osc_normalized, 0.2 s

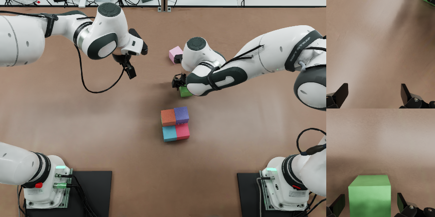R 411 -105 38, 0 1 -100, 13 -99 -1, 89. L 426 180 179, -1 0 -100, -84 -55 1, 89. Camera -86 7 1022, 36 1 -93, 1 -100 0

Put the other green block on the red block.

[-0.003, 0.001, -0.002, 0.000, 0.000, 0.000, -0.91, -0.001, 0.004, 0.007, 0.003, -0.004, 0.000, -1.00]
